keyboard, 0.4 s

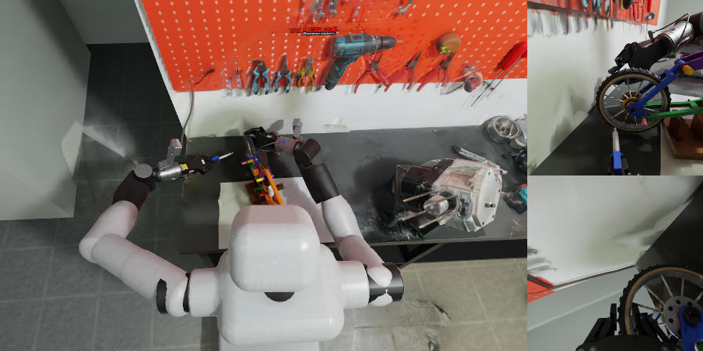R -48 994 702, -79 36 49, 16 90 -40, 19. L -185 1072 640, 86 27 43, 46 -2 -89, 9. Camera 1152, 1 88 47, 100 -1 0

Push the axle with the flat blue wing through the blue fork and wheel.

R> x19 L> d23 r6 s6 i1 e4 l1 x9
